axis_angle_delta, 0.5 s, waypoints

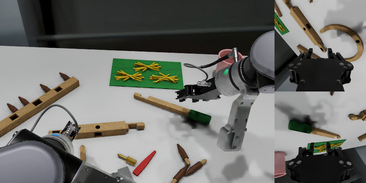R 572 -130 76, 47 33 -82, -19 94 27, 29. L 436 142 85, 66 6 -75, -67 50 -55, 35. Camera 89 35 577, 71 -6 -71, -3 -100 5

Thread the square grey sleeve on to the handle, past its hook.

right position: 0.8 0.4 -1.1; rotation: -0.44 -0.01 0.90 34.0; gripper: 2.8
left position: -2.6 -1.1 -0.8; rotation: 0.61 0.45 -0.65 25.3; gripper: 3.3
